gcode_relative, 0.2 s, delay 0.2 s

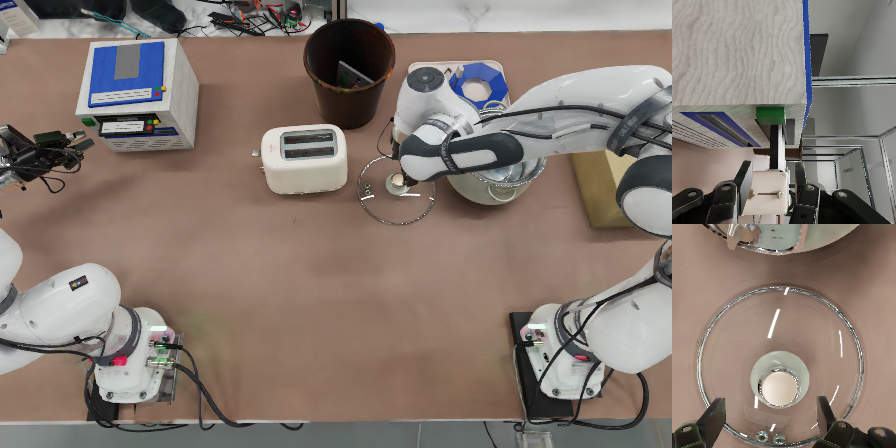R 414 -155 104, -2 0 -100, -96 -28 2, 76. L 486 677 163, 52 -85 -4, 2 -3 100, 35. Camera -94 17 1061, 35 0 -94, -1 -100 -1

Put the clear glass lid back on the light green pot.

T1 G91 G1 X0.0 Y0.0 Z0.0 A0.0 B0.0 C0.0 S75.3
T2 G91 G1 X0.0 Y0.0 Z0.0 A0.0 B0.0 C0.0 S35.2
